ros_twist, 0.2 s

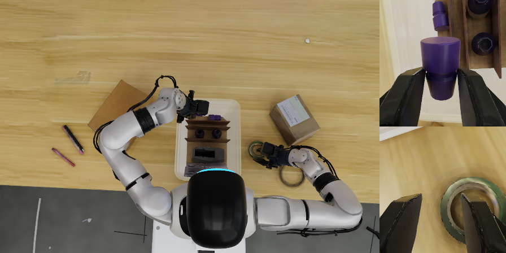R 198 -160 43, 21 64 -74, 94 -33 -2, 29. L 306 55 156, 15 -36 -92, -97 10 -20, 24. Camera -42 50 1091, 30 2 -95, 3 -100 -1

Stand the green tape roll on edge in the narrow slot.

right_twist: {linear: {x: 0.003, y: -0.005, z: 0.009}, angular: {x: -0.01, y: 0.00, z: 0.00}}
right_gripper: {position: 0.030}
left_twist: {linear: {x: 0.036, y: -0.033, z: -0.210}, angular: {x: 0.32, y: -0.14, z: 0.27}}
left_gripper: {position: 0.007}
